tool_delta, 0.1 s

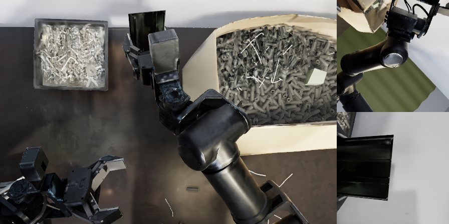R -6 674 217, -25 49 83, 97 8 24, 76. L -37 605 -104, 97 -18 17, 0 -70 -71, 106. Camera 863, 6 100 6, 100 -6 0

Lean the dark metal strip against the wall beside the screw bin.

R506503522489503499459 L500500500500500500500
